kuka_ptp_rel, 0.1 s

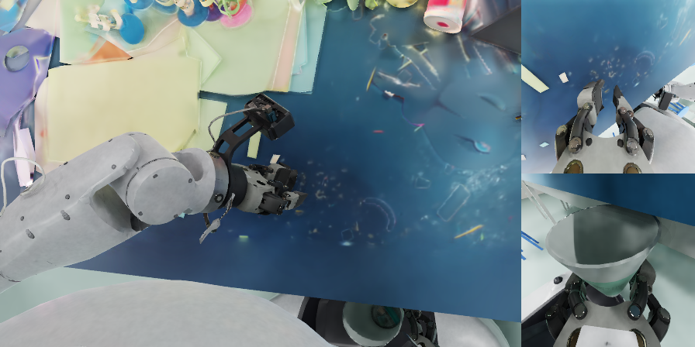R joints -89 -62 -1 -53 -47 19 -65, 84 -57 -114, 69 69 -21, 69 -72 -8, 80. L joints 61 -50 -29 -114 27 22 -58, 249 41 40, 3 -46 -89, -52 -77 38, 15. Camera 157 -200 861, 14 33 -93, 6 -94 -33

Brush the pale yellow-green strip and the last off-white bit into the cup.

R: GRIP(77.8)
L: PTP_REL {A1 0.34, A2 0.45, A3 -2.27, A4 1.32, A5 -1.59, A6 1.38, A7 0.81}
L: GRIP(15.1)
